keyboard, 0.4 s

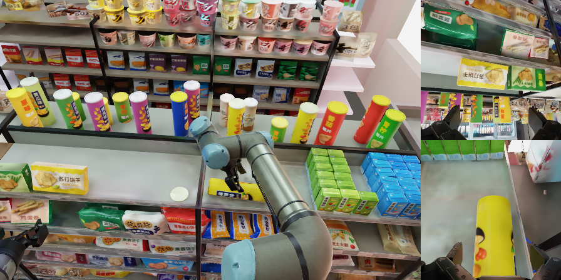R 148 879 690, 54 84 -8, -15 0 -99, 87. L -496 735 412, -27 46 85, -95 -1 -30, 88. Camera 939, 2 69 72, 100 -3 0

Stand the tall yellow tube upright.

R> f24
